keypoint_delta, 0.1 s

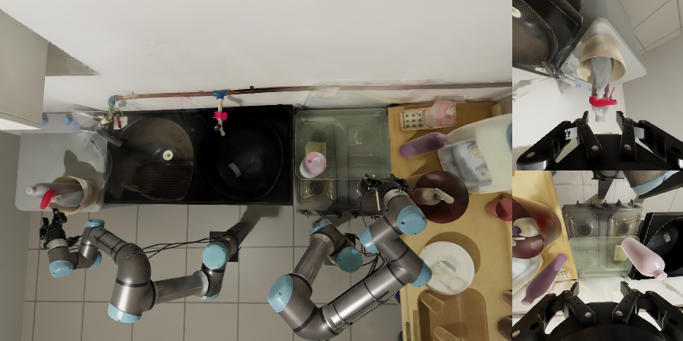R 376 1095 64, 1 88 48, -100 1 1, 88. L -1075 1213 -103, -59 41 70, -75 3 -66, 61. Camera 1531, -9 99 8, 100 9 0

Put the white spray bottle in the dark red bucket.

L506485493496501498503500504
